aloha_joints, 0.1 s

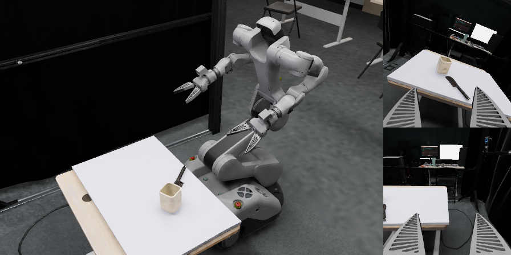R joints -143 3 9 -167 5 -24 6, 214 -261 244, 94 0 -35, 0 -100 1, 119. L joints 142 -18 -9 -166 -17 30 -12, 208 258 231, 93 0 -37, 13 -94 33, 119. Base. Camera 1158 1362 1309, -44 -70 -56, -85 53 0
[2.475, -0.319, -0.153, -2.904, -0.298, 0.521, -0.203, 0.99, -2.495, 0.057, 0.159, -2.910, 0.091, -0.425, 0.105, 0.99, 0.000, 0.000, 0.000]

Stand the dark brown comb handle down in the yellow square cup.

[2.474, -0.319, -0.153, -2.904, -0.298, 0.522, -0.203, 0.99, -2.495, 0.057, 0.159, -2.910, 0.091, -0.425, 0.105, 0.99, 0.011, 0.000, 0.000]
